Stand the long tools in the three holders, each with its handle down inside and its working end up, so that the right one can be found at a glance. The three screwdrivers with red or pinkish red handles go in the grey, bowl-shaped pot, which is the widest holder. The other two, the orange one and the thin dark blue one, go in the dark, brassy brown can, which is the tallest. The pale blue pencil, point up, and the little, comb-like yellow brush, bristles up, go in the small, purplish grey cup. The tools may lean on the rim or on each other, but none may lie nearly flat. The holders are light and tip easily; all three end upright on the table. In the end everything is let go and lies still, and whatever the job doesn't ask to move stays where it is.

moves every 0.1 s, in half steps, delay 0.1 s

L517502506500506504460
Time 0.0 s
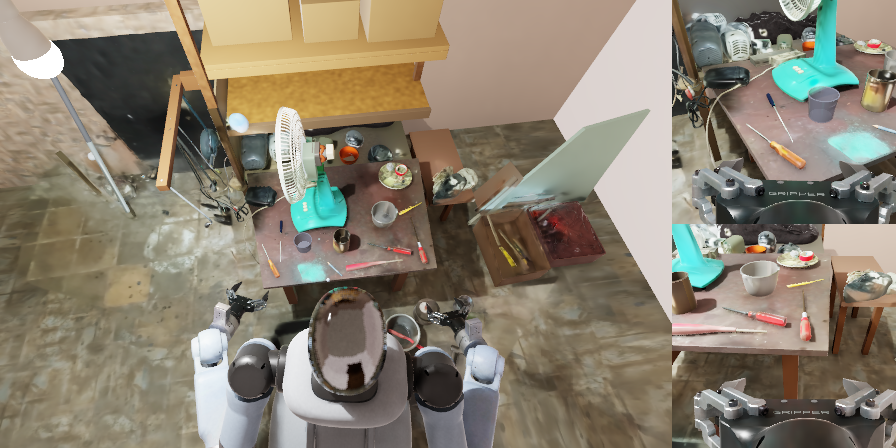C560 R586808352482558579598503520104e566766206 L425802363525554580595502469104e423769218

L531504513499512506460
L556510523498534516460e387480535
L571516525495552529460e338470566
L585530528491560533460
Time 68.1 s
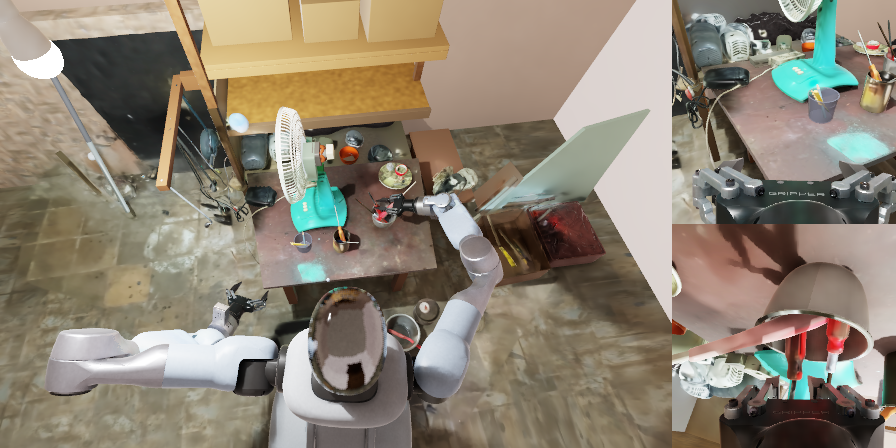C560 R535812454419547535472522407034e599730349 L425802363525554580595502469103e367682281

R500506498
R500504496
hold
R514494495
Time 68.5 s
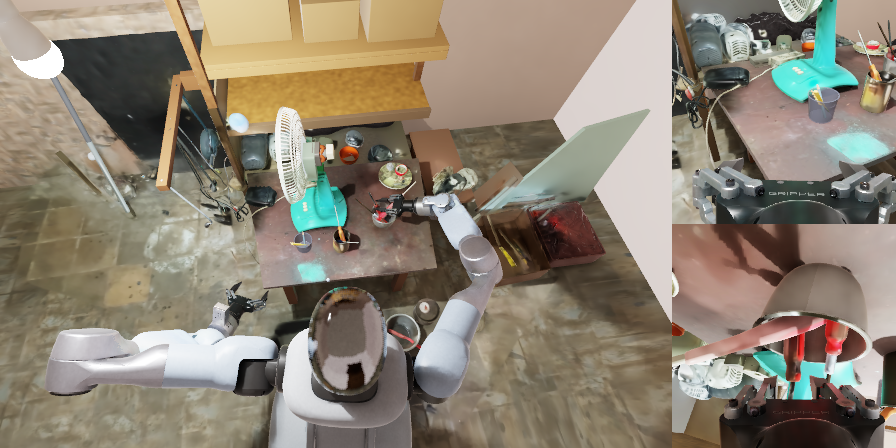C560 R535812453419547535472521406035e601728348 L425802363525554580595502469103e367682281

R529484489
R552472459509494489500
R561464430518486478500
R557462400520484478500
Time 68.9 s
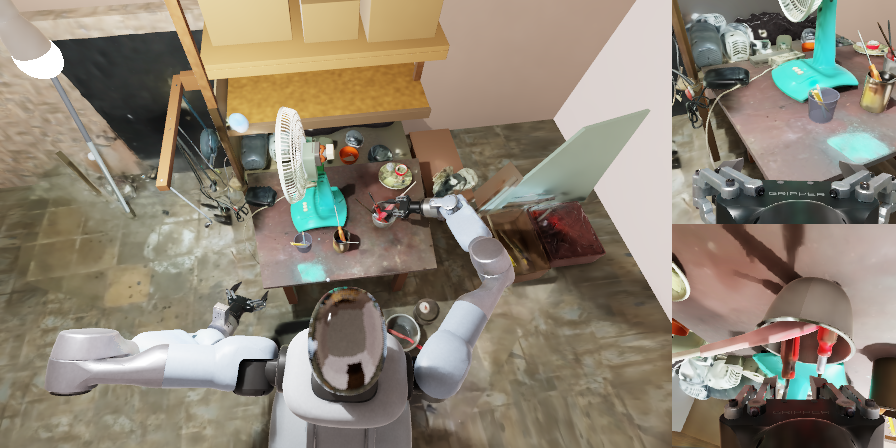C560 R548808444423553536479532408035e612721338 L425802363525554580595502469103e367682281

R541468380518482478500e598442394
R533474366514484481500e595464378
R526466373515488487500
R522468371515486487500
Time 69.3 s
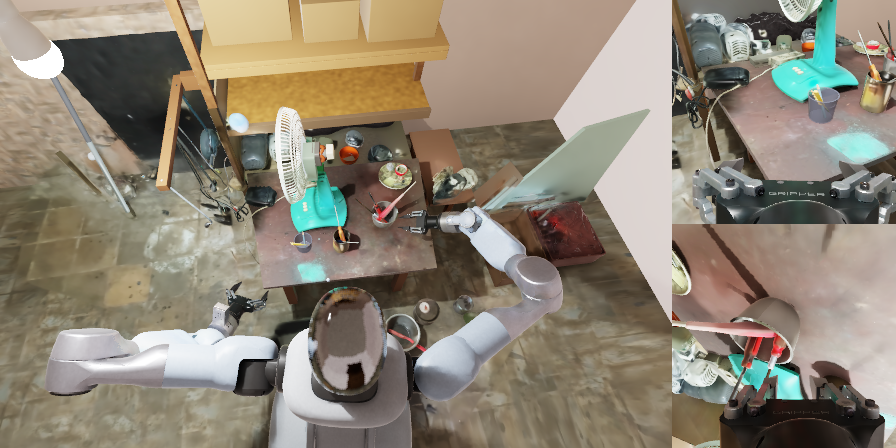C560 R559803419429561535495545411035e629711315 L425802363525554580595502469103e367682281

R525478367513486485500
R527478369515486485540
R526476371518486482540e537528342
R523482381518484480540e521538347
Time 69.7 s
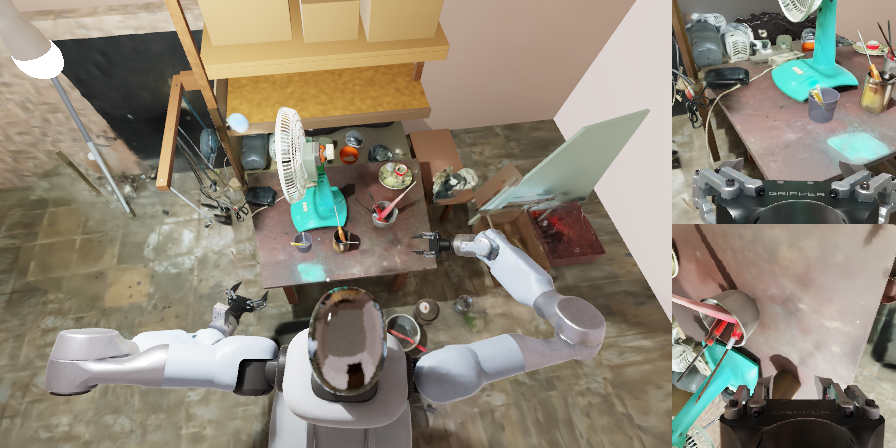C560 R567801395434566536509554416064e637711291 L425802363525554580595502469103e367682281

R516480396520482478539
R506488435513488487528
R493490473506496497515
R495496494
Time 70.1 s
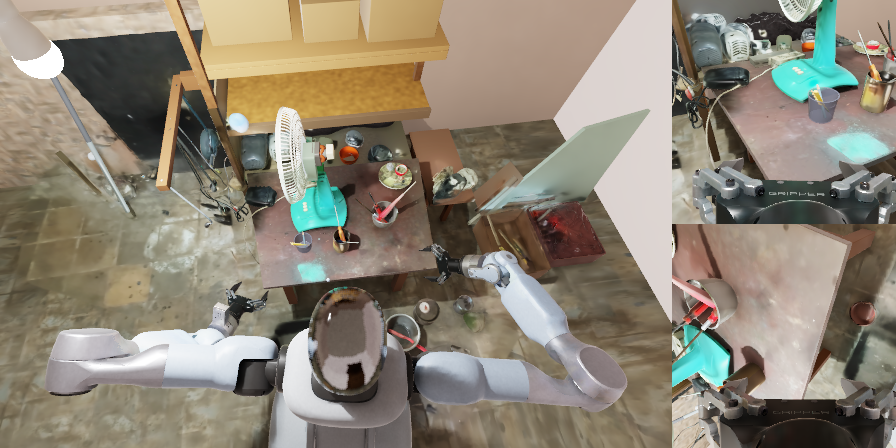C560 R570798381438569537520559422103e639716271 L425802363525554580595502469103e367682281

R500502496
hold
hold
hold
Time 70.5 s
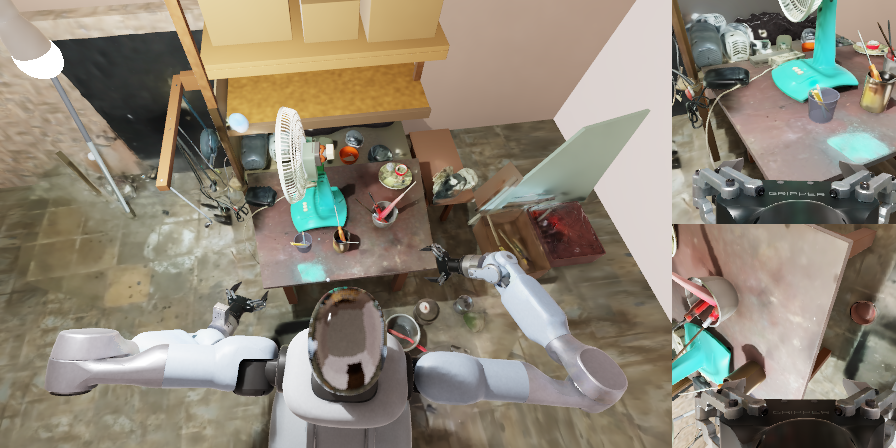C560 R570799381438569536520559422103e638716270 L425802363525554580595502469103e367682281

hold
hold
hold
hold
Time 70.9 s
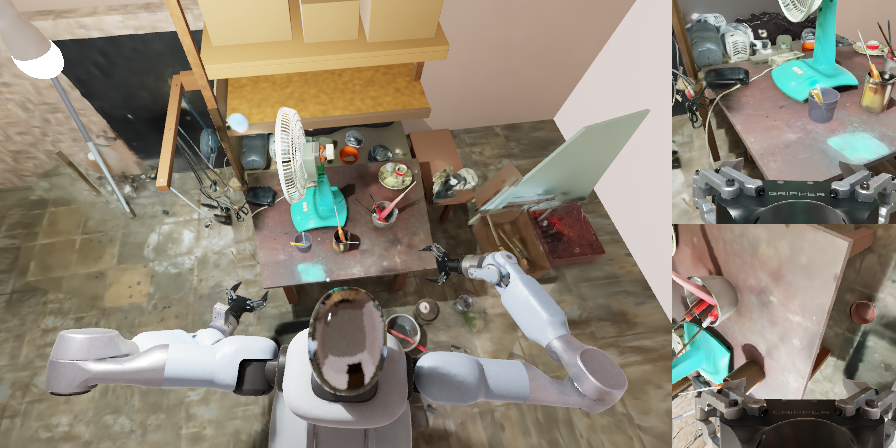C560 R570799381438570536521559422103e638716270 L425802363525554580595502469103e367682281

hold
hold
hold
hold
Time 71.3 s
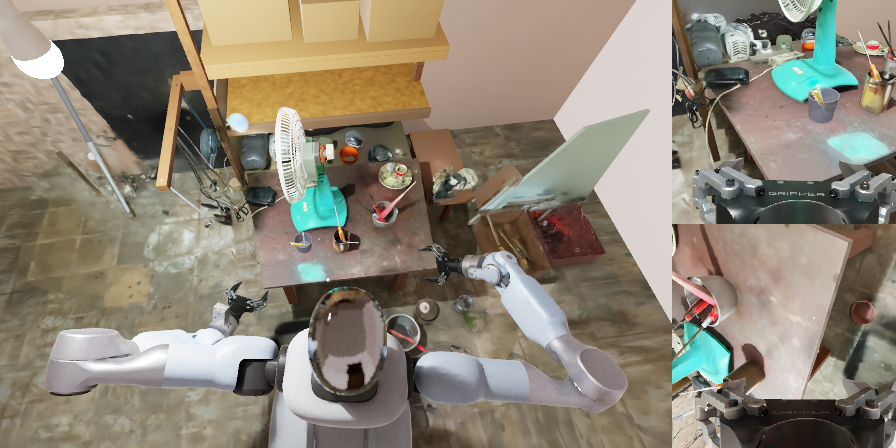C560 R570799381438570536521559422103e638716270 L425802363525554580595502469103e367682281

hold
hold
hold
hold
